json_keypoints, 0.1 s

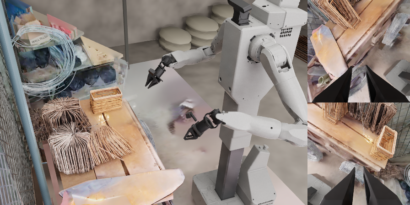R 546 -276 180, 72 21 -66, 50 -81 29, 20. L 488 258 159, 64 -29 -71, -65 -69 -31, 34. Base. Camera 1084 1523 1333, -25 -79 -56, -95 31 0
{"right": {"points": [459.8, -301.5, 259.4, 536.4, -259.9, 174.5, 556.6, -292.7, 186.1]}, "left": {"points": [411.3, 293.2, 243.7, 470.6, 239.6, 150.2, 506.0, 277.2, 166.9]}, "base": [0.0, 0.0, 0.000]}

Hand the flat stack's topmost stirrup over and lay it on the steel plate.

{"right": {"points": [479.2, -294.3, 268.7, 548.7, -248.7, 179.7, 572.7, -279.5, 192.1]}, "left": {"points": [425.7, 288.0, 253.4, 472.1, 231.5, 154.4, 513.8, 263.3, 171.0]}}
